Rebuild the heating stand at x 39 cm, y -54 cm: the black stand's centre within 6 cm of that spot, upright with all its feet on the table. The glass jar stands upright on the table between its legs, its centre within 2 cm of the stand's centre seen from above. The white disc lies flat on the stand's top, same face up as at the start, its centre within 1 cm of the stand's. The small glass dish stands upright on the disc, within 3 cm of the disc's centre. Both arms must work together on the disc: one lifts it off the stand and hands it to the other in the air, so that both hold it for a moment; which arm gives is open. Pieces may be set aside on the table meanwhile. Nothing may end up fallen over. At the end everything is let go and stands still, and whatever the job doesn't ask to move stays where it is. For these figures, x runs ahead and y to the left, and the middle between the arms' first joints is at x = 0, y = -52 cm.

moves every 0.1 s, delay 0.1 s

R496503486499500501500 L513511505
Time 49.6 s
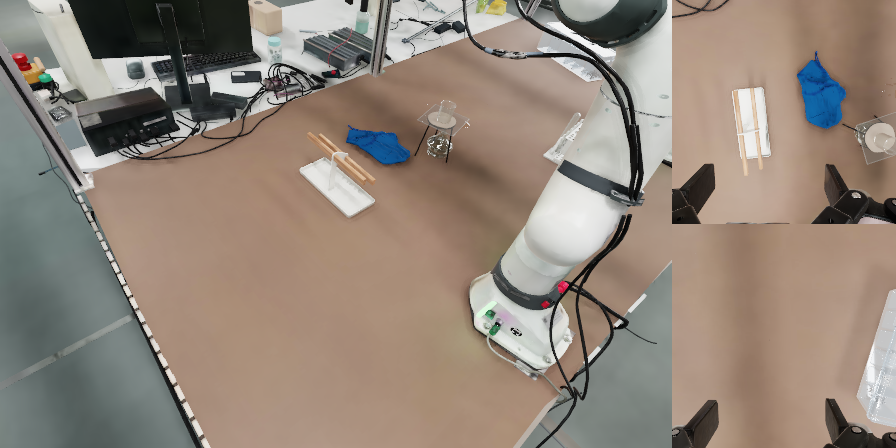C549 R722596649500600498581501559089e791535552 L523578475503600506583495556088e593532379

R491506471498499502500 L526521510499499500500
R486510454498499504500 L541533516
R485512447498499505500 L546537516499498501500
R485514444497499505500 L547540516499497502500
R484514445497500505500 L547540517
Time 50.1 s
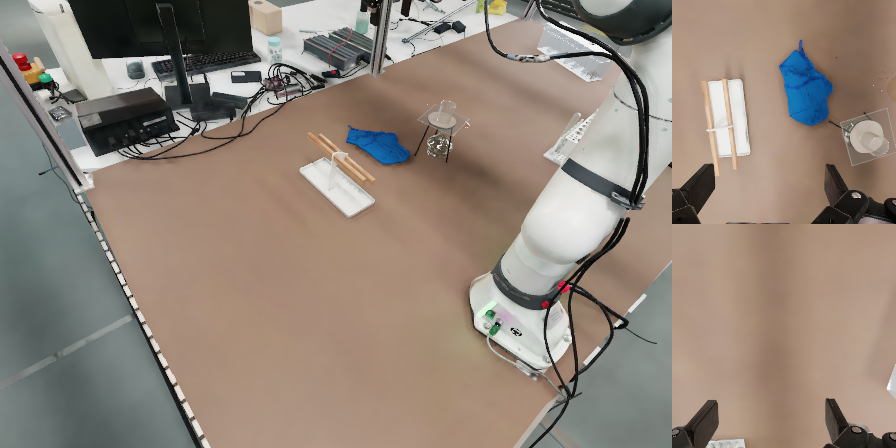C549 R716601630495600494579508560089e797531543 L541592482503600504581496558088e599530377

R483513446497500505500 L546539517500498501500
R484513446497499505500 L546539516
R484513445497499505500 L546538517499498501500
R484513446497499506500 L547538517
R484513446497499506500 L546539518499498501500
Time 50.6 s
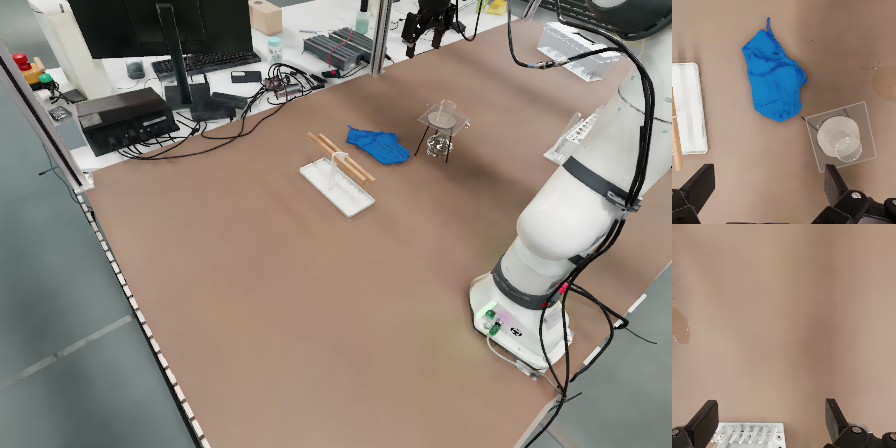C549 R707607600487598487577518561089e806527531 L567613491502600502580497561088e604530377

R484513446497500505500 L545539518499497501500
R484512446497500505500 L545538518
R484512447497499505500 L545537519500498501500
R488510458497499504500 L536531515
R490508468498500503500 L527525512499499501500
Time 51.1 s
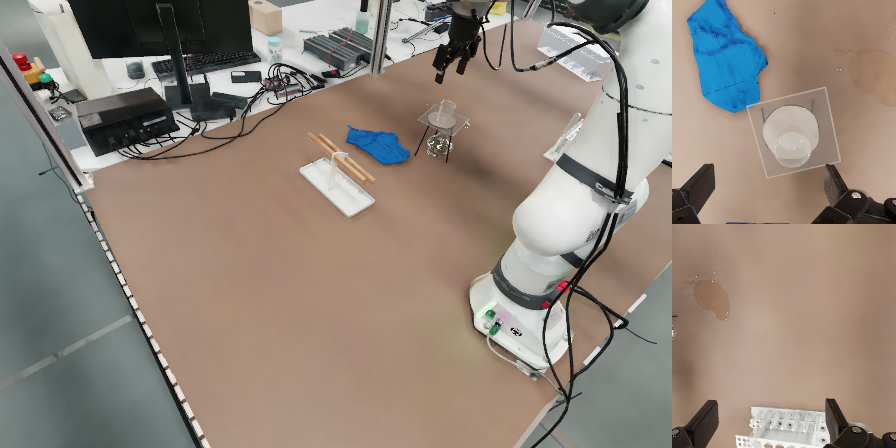C549 R698613572479596481574528561089e814526522 L592633500501600500577499563088e604532385

R495504486 L511510506
R499501496 L503502503
R501499502 L498497500
hold
hold
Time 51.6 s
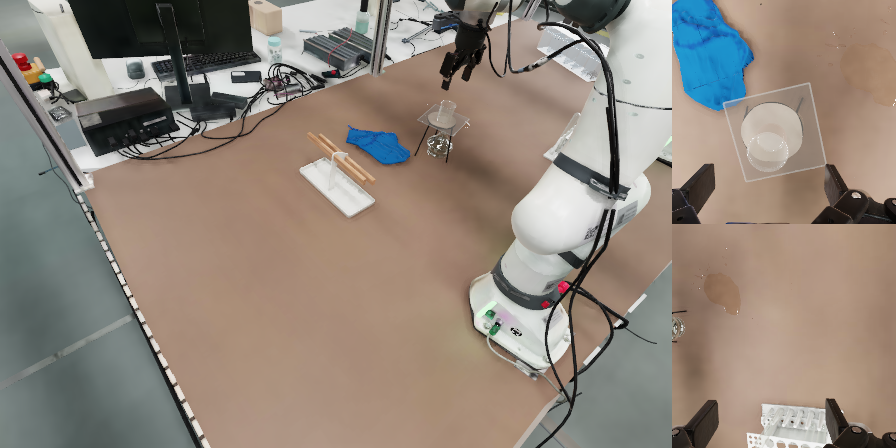C549 R697615566477595480573531561089e815526521 L597638503500600500577500564088e603534389

hold
hold
L499514496500500500484
L498529493500500500484
L497539496501500500485
L497538500501500500495
